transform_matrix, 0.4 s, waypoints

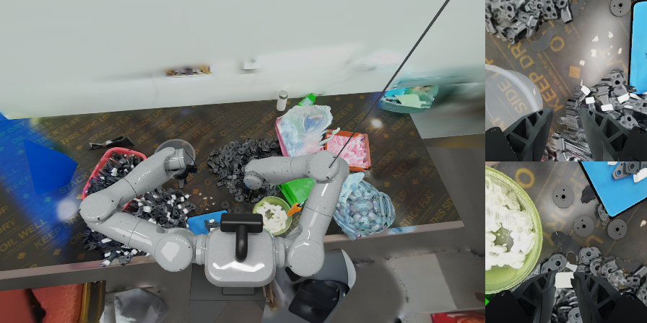R 314 -41 125, -3 6 -100, 30 95 4, 21. L 370 283 167, 10 1 -99, -98 -17 -10, 28. Camera -134 3 1358, 46 0 -89, 3 -100 2
right matrix: -0.954 0.300 -0.027 0.314 0.298 0.953 0.055 -0.041 0.042 0.045 -0.998 0.125; gripper: 0.021
left matrix: 0.172 -0.980 0.101 0.370 -0.985 -0.172 0.005 0.283 0.012 -0.101 -0.995 0.167; gripper: 0.028

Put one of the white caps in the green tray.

right matrix: -0.917 0.394 0.059 0.348 0.394 0.919 -0.009 -0.188 -0.058 0.015 -0.998 0.131; gripper: 0.000
left matrix: 0.091 -0.995 0.048 0.280 -0.996 -0.091 0.006 0.222 -0.002 -0.048 -0.999 0.128
